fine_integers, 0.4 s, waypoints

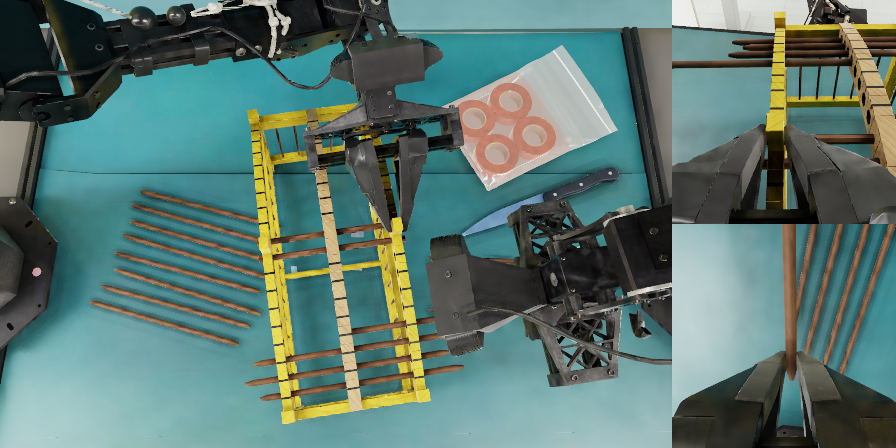R -55 -182 166, 0 0 -100, 99 15 0, 4. L 24 -50 190, -94 -15 -30, -16 99 -1, 9. Camera -135 6 694, 29 1 -96, 0 -100 -1
-5502,-18161,16562,20505,23776,-27,445,2431,-4989,19047,1367,-18771,1211,883

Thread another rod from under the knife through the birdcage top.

-5931,-15822,16567,20556,23829,65,0,2420,-4995,17819,1400,-19028,1117,0
